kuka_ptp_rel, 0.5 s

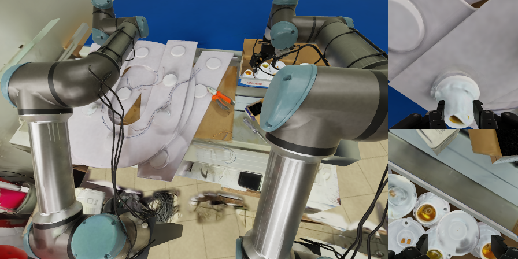R joints 89 -47 65 -108 -90 -29, 764 -161 81, -1 0 -100, -47 88 0, 88. L joints 98 -34 50 -128 -70 -39, 877 631 104, 31 39 -87, -78 62 0, 44. Camera 78 -7 752, 44 15 -89, 17 -98 -8

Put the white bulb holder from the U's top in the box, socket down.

R: PTP_REL {A1 0.11, A2 -0.01, A3 -0.04, A4 -0.06, A5 -0.35, A6 0.11}
L: PTP_REL {A1 -0.04, A2 -0.17, A3 0.15, A4 0.04, A5 0.02, A6 -0.03}
L: GRIP(3.6)
